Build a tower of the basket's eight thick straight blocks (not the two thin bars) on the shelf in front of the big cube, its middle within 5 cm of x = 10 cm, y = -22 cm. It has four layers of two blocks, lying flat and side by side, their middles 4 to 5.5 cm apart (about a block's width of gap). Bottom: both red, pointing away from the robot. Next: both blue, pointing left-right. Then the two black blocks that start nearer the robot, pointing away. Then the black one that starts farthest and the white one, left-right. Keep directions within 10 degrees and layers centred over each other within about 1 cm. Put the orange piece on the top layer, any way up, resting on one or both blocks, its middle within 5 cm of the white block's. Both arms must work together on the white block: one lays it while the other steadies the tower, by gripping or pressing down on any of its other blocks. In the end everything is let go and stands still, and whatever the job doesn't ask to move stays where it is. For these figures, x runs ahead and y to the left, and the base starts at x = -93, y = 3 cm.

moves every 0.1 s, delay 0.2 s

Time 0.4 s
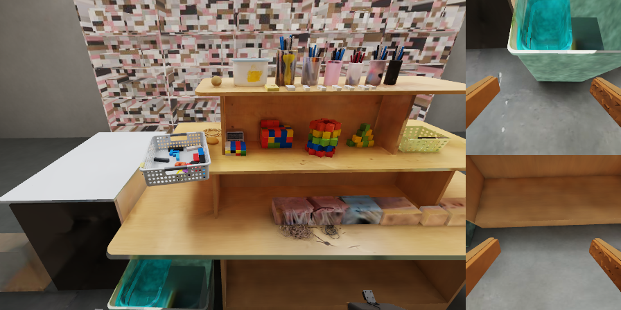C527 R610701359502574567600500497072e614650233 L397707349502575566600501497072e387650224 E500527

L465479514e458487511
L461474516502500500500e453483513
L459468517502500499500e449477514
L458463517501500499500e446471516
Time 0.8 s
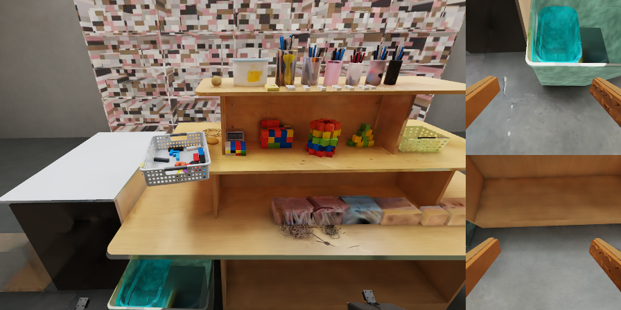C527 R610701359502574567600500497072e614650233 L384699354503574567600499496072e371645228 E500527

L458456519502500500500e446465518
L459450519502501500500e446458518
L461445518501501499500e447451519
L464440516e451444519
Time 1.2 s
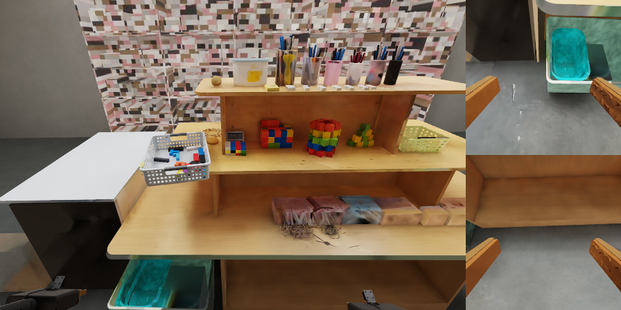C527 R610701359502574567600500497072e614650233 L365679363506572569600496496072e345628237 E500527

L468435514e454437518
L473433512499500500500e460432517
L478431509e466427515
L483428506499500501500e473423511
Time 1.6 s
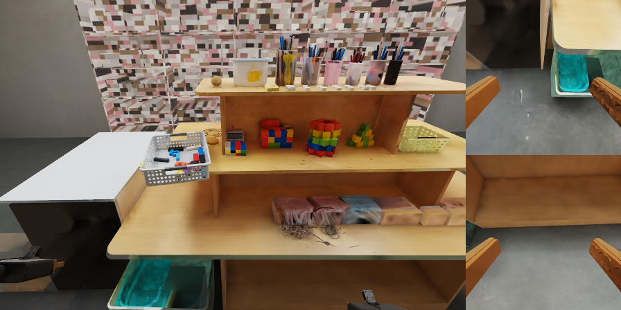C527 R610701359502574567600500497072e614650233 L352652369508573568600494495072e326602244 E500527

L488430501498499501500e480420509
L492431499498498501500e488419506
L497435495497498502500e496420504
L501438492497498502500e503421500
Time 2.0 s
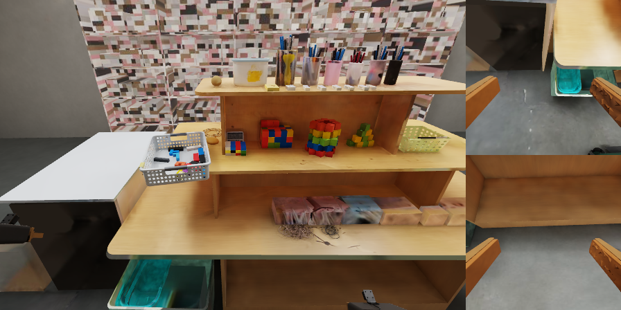C527 R610701359502574567600500497072e614649233 L348622369507576565600493497072e317568249 E500527

L505442490497497502500e509424497
L507446488497496502500e515429495
L509452486497496502500e520433493
L510459485497495502500e523440492
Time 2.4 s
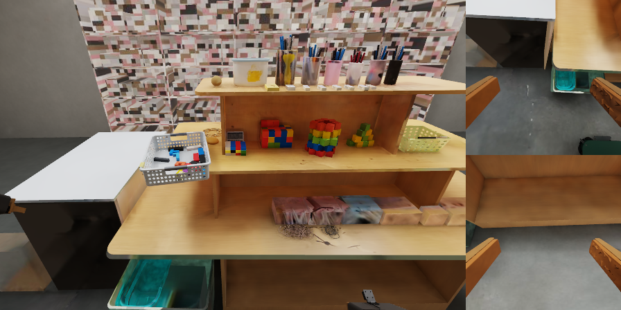C527 R610701359502574567600500497072e614649233 L350600365503579562600495501072e319539249 E500527

L511461485497495502500e525446491
L511468485497495502500e526453491
L510473486498495502500e526459490
L509477487499496501500e524466491
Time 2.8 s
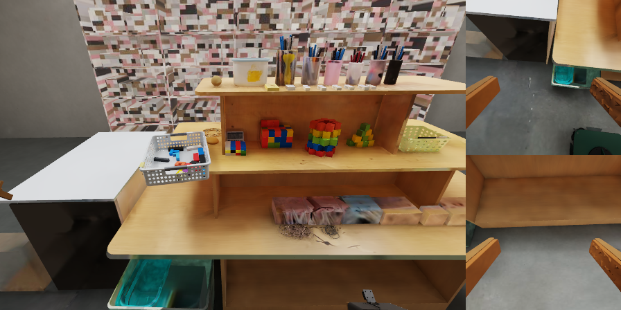C527 R610701359502574567600500497072e614649233 L356582356496583556599498510072e330512245 E500527

L508481489499496501500e521473492
L506486492499497501500e517480495
L505490495499498501500e512486496
L502494498e507493498
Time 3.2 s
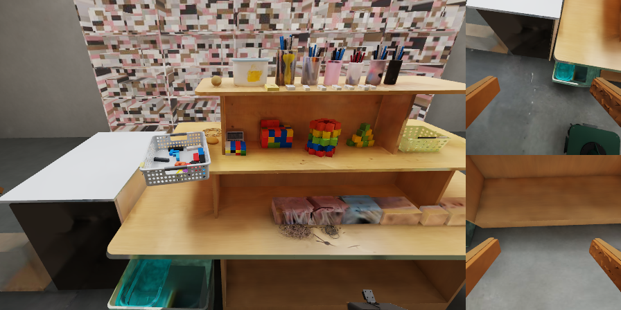C527 R610701359502574567600500497072e614649233 L359575351492584553599500516072e338500242 E500527

L501497501e502498499
hold
L500499502
L500499502
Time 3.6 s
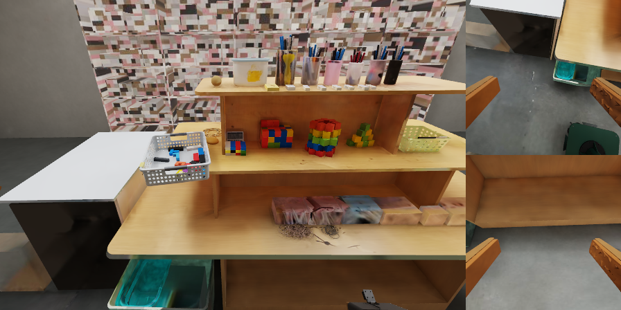C527 R610701359502574567600500497072e614650233 L360573349490585553598501517072e341496241 E500527

L499499502
L500499502
L500499502
L500499502
L500499502
L500499502
L500499502
L500499502
L500499501
L500499502
R500492497
R499484493
R497469487e522497492
R496456482e529495491
R497448479
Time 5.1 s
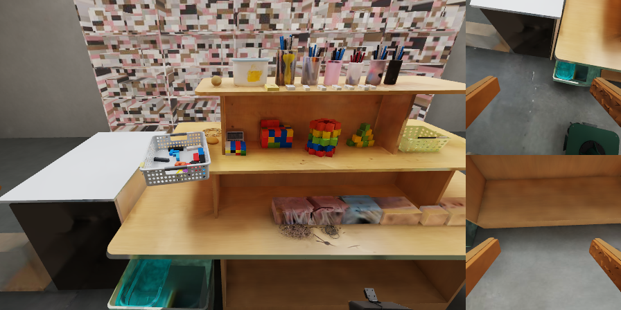C527 R609695357502574567600500497072e615649232 L360573349490584553599501517072e341496241 E500527

R495444477
R495442477e524493502
R495442477e528491509
R496442478502498499500
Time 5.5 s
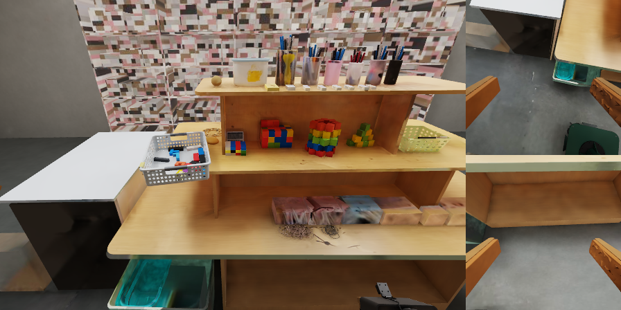C527 R607670345502575566600501497072e624648230 L360573350490584553599501517072e341496241 E500527

R494441480503498500500
R494441481505497501500
R493440483506496501500e518490522
R494440484507494501500e522487527
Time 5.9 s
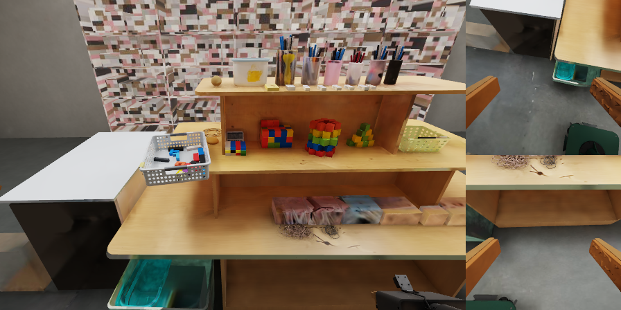C527 R605648337501573568600500499072e630645235 L360573350490584553599501517072e341496241 E500527

R494437486510493501500
R493437488512492502500
R492438489513491502500e515484532
R494443490513491501500e518481530
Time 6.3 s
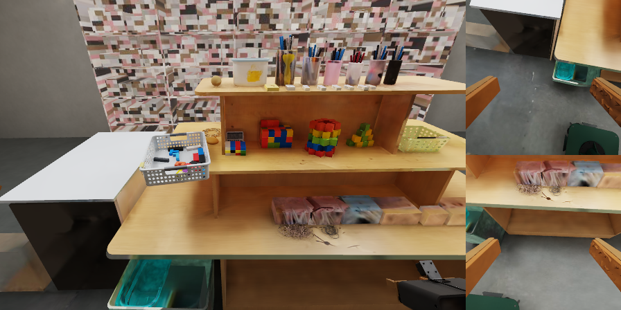C527 R602622330493564576600501508072e636641246 L360573350490584553599501517072e341496241 E500527

R495447492512491501500
R497462495509494501500
R497475497506496501500
R499489499502498501500e508493505
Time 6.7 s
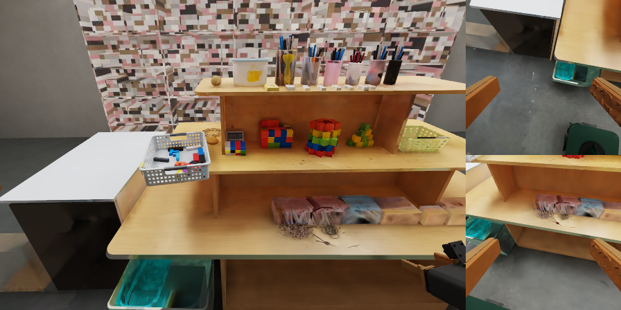C527 R599598326481550584598501522072e641635257 L360573350490584553599501517072e341496241 E500527

R500497501e508496499
hold
hold
hold
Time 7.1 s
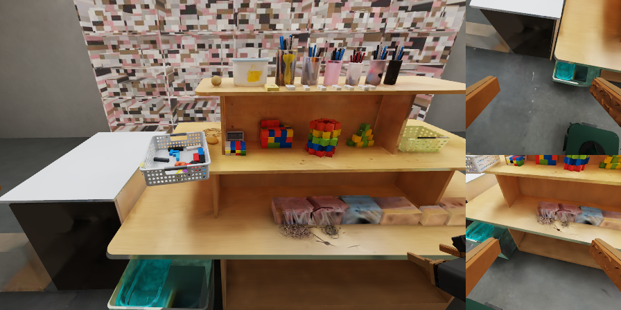C527 R599594325478547586597500525072e643632261 L360573350490584553599501517072e342496241 E500527

hold
B504497500
B508494500
B511490500
B514488500
B515487500
B515487500
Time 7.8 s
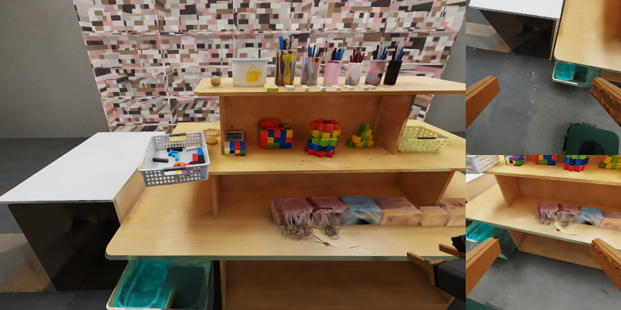C527 R591592330479547586597500524072e635630265 L353571357491584553599501516072e333495248 E500527

B515487500
B515487500
B515487500
B515487500
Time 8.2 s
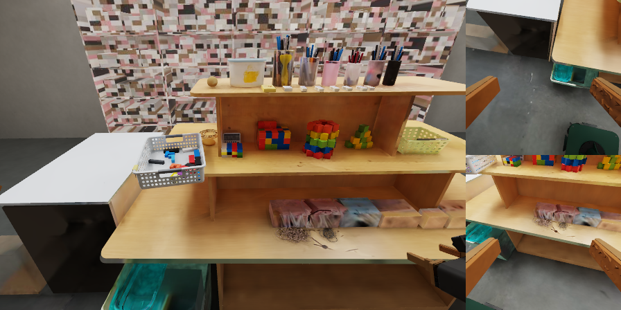C528 R600596331478547586597500525072e645634267 L361575355490584553598501518072e343499246 E500527

B515487500
B515487500
B515487500
B515487500
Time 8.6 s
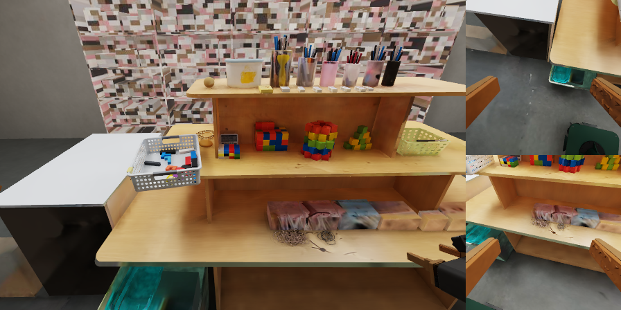C527 R596593329478547586597500524072e640631264 L357572354490584553599501517072e338495245 E500527

B515488500
B515488500
B515488500
B515487500
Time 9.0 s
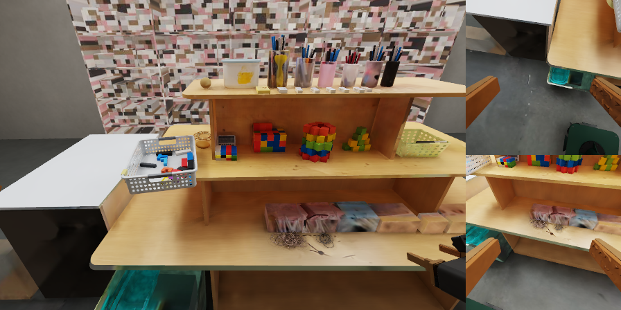C527 R595592327478547586597500525072e640631263 L357572352490584553599501517072e338495243 E500527

B515487500
B514487500
B514487500
B514487500
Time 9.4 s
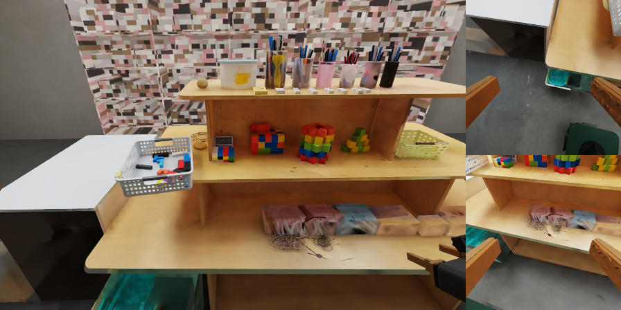C527 R594590324478547586597500524072e639628259 L356569349490584553599501517072e337493240 E500527

B515487500
B515487500
B515487500
B515487500
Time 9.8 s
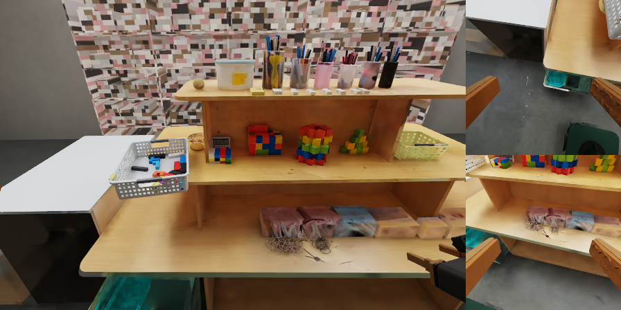C527 R594594328478547586597500525072e638632264 L355573353490584553598501517072e337497244 E500527

B515487500
B515487500
B515487500
B515487500
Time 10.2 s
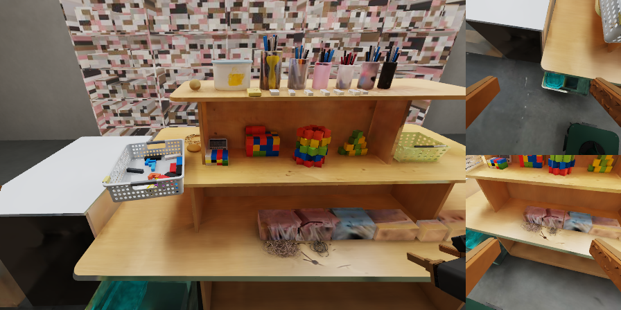C527 R596598325479547586597500524072e640637260 L357578351491584553599501517072e338501242 E500527

B515488500
B515488500
B515488500
B515487500
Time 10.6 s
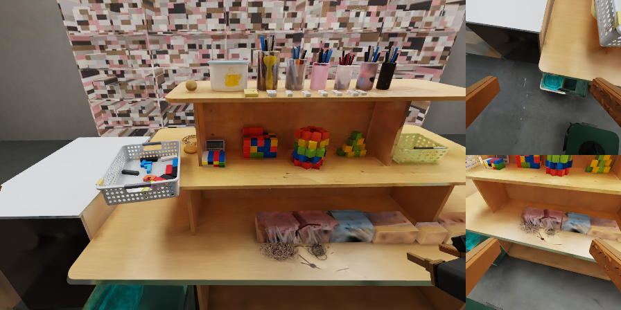C527 R597594322479547586597500524072e641633257 L359574349491584553599501516072e339497240 E500527

B515487500
B515487500
B515487500
B515487500
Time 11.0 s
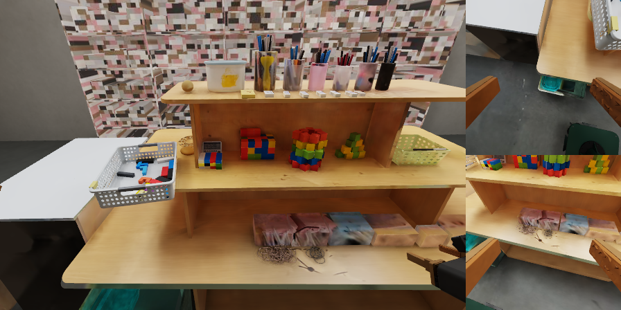C527 R596594328479547586597500524072e640632263 L357573354491584553599501517072e338497245 E500527

B515487500
B515487500
B515487500
B515487500
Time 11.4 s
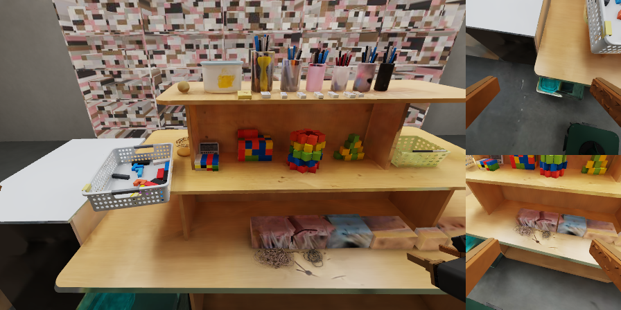C527 R592592326479547586597500524072e637630261 L354571353491584553599501516072e334495244 E500527

B515487500
B515487500
B515487500
B515487500
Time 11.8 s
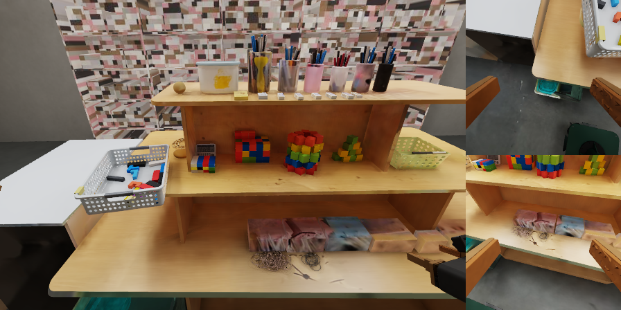C527 R596594327478547586597500524072e641632263 L358573352490584553599501517072e339497243 E500527

B515487500
B515487500
B515487500
B515488500
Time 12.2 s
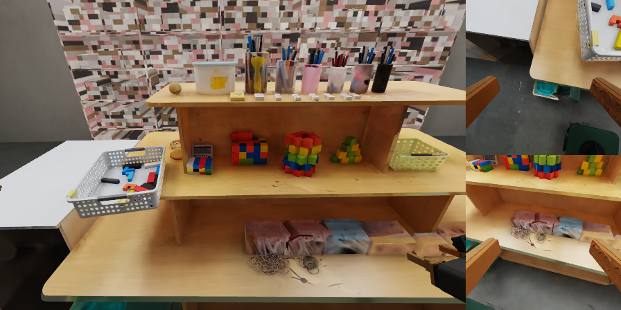C527 R594592324479547586597500524072e638630259 L356571351491584553599501516072e336495242 E500527

B515488500
B514488500
B514487500
B514487500
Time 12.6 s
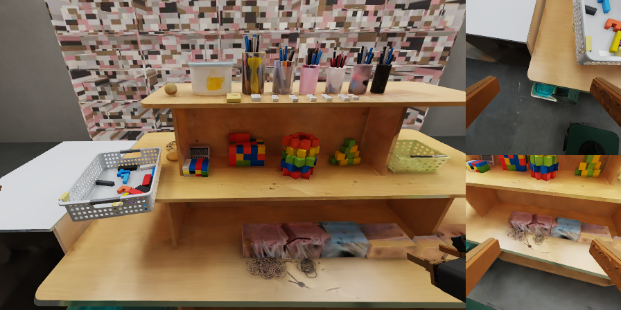C527 R596594327479547586597500523072e640633261 L358574354491584553599501516072e338497245 E500527

B515487500
B515487500
B515487500
B515487500
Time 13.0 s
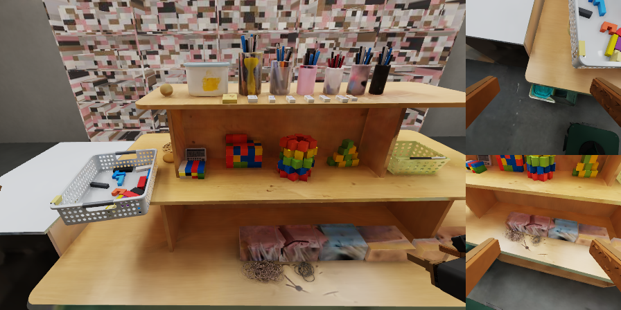C526 R595593328479547586597500524072e639631262 L357572355491584553599501516072e337496246 E500527

B515487500
B515487500
B515487500
B515487500
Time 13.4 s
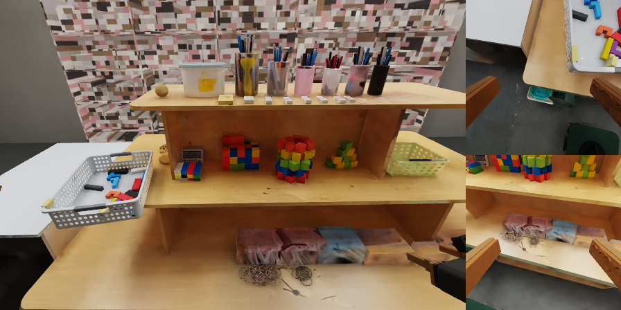C528 R596596329477547585597500525072e641634264 L357575351490584553598501518072e339499242 E500527

B515487500
B515487500
B515487500
B515488500
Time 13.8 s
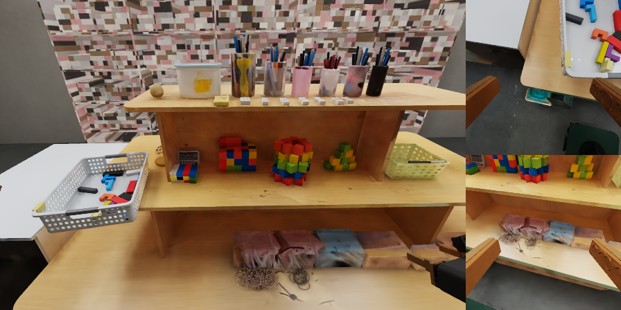C527 R596593330479547586597500524072e640631265 L358572356491584553599501517072e338495247 E500527

B515488500
B515488500
B515487500
B515487500
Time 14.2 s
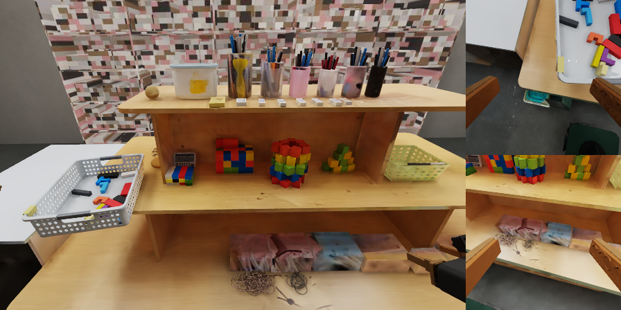C527 R597593329477547585597500526072e642631265 L358572350490584553598501518072e340495241 E500527

B515487500
B515487500
B515487500
B515487500
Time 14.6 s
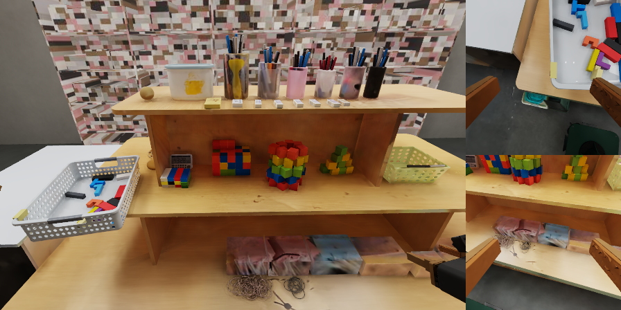C527 R594593328478547586597500525072e639631263 L356572352490584553598501517072e337496243 E500527

B515487500
B515487500
B515487500
B515487500
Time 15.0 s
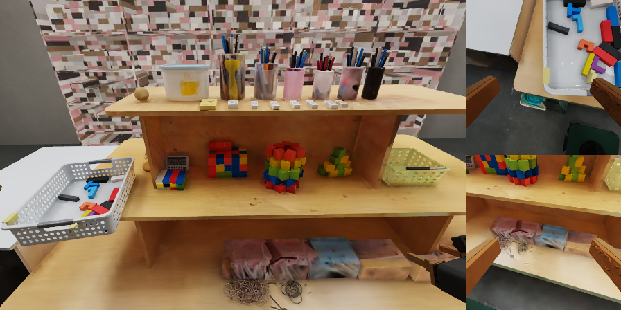C527 R595592328477547585597500525072e640630264 L356571350490584553598501518072e338495241 E500527

B515487500
B514487500
B514487500
B515487500
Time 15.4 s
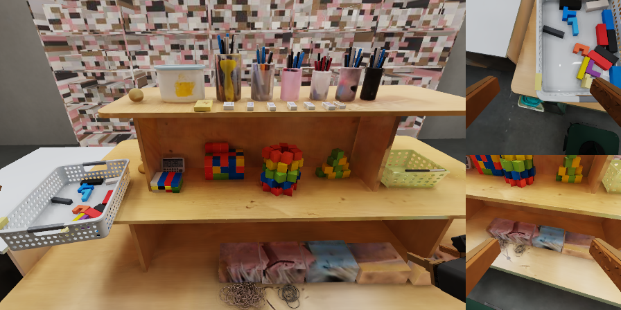C527 R595593329478547586597500525072e640631264 L356572353490584553598501517072e338495244 E500527

B515488500
B515488500
B515487500
B515487500
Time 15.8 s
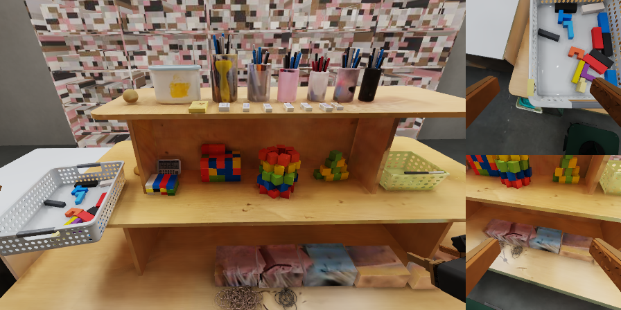C527 R595595327479547586597500523072e639633262 L357575355491584553599501516072e337498246 E500527

B515487500
B515487500
B515487500
B515487500
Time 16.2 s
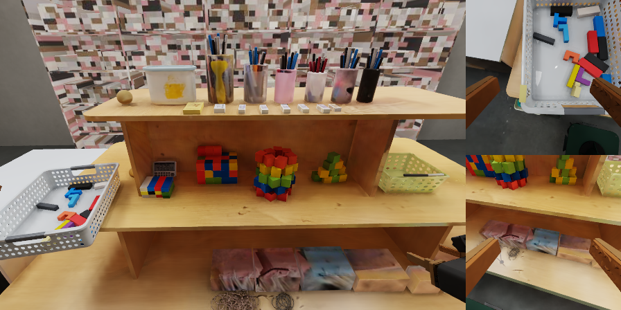C527 R596592324478547586597500524072e641630259 L358572349490584553599501517072e339495240 E500527

B515487500
B515487500
B515487500
B515487500
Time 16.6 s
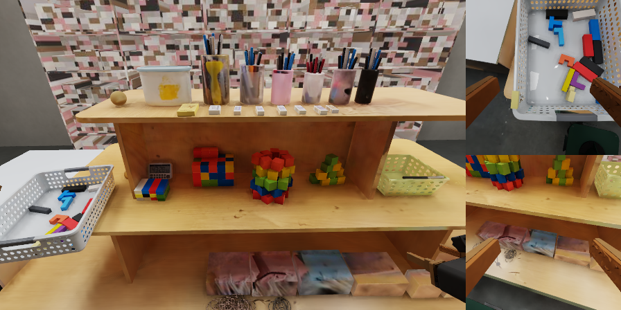C527 R590590324479547586597500524072e634629259 L352570351491584553599501516072e332493242 E500527

B515488500
B515488500
B515488500
B514487500
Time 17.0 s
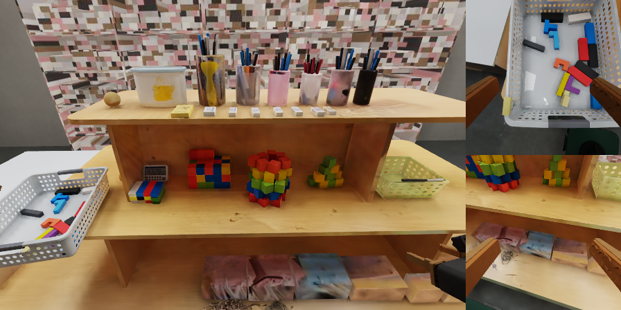C527 R596588329478547586597500524072e641626264 L358567354490584553599501517072e339490245 E500527

B514487500
B515487500
B515487500
B515487500
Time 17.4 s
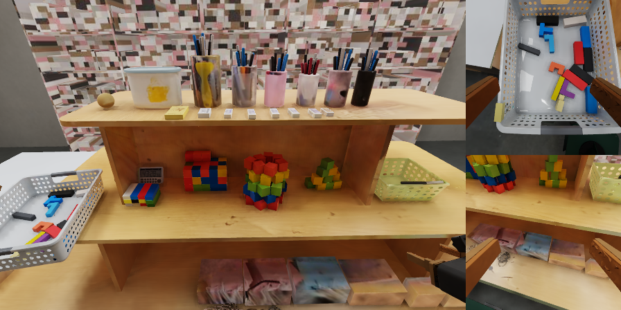C527 R595594328478547586597500524072e640632263 L357573352490584553599501517072e338497243 E500527

B515487500
B515487500
B515487500
B515487500
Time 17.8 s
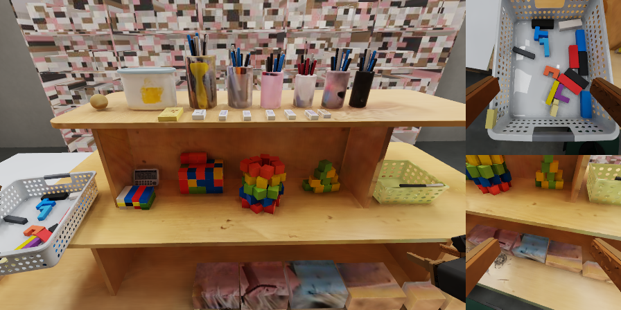C527 R595592328478547586597500525072e640630263 L357571351490584553598501518072e339494242 E500527

B515487500
B515487500
B515487500
B515487500
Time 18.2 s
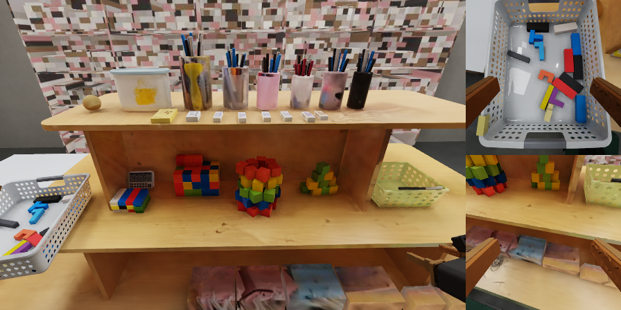C526 R596592327478547586597500524072e641630263 L358572353490584553599501517072e339495244 E500527

B515487500
B515487500
B515488500
B515488500
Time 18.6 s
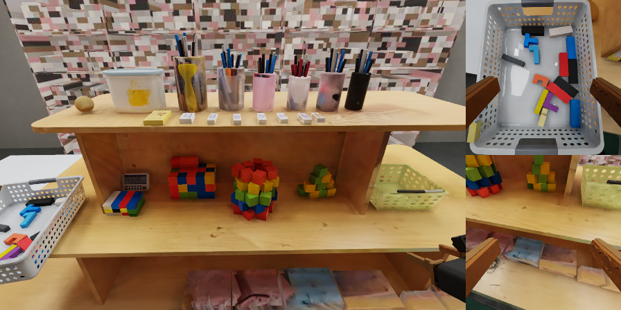C528 R595595324480547586597500523072e639634259 L357575353491584553599501515072e336498244 E500527

B515488500
B515487500
B515487500
B515487500
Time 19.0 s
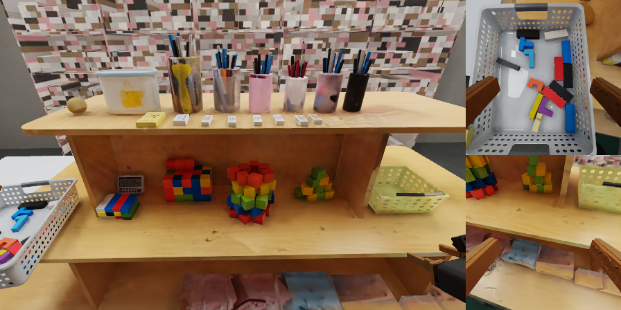C527 R594596328479547586597500524072e638634263 L355575354491584553599501517072e336499245 E500527

B515487500
B514487500
B511490500
B507494500
